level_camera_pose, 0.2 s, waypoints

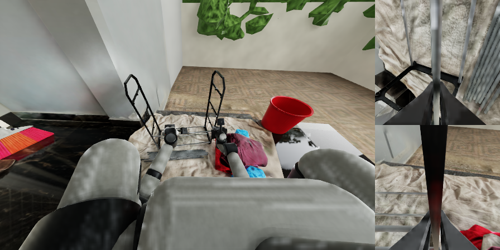R 197 552 520, -12 33 94, 99 -1 13, 11. L -118 582 477, -14 88 46, 12 48 -87, 8. Base. Camera 759, 0 71 70, 100 -1 0
R549638380488533594599499513011 L471645369486588546512548413008 B500500500

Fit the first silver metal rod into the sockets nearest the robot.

R550638380488533594599499513000 L471645369486587546512548413000 B500500501
